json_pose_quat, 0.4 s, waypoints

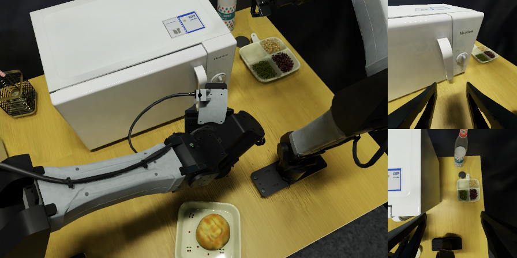R 275 -366 316, 48 -2 -88, -3 -100 1, 98. L 173 -157 181, 84 -35 -41, -39 -92 -1, 53. Camera -133 16 716, 44 -20 -87, -42 -91 0
{"right": {"position": [0.275, -0.366, 0.316], "rotation": [0.007, 0.969, -0.011, 0.247], "gripper": 0.098}, "left": {"position": [0.173, -0.157, 0.181], "rotation": [0.105, 0.823, -0.170, 0.531], "gripper": 0.053}}

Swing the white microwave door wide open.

{"left": {"position": [0.233, -0.177, 0.169], "rotation": [0.088, 0.871, -0.181, 0.449], "gripper": 0.052}}
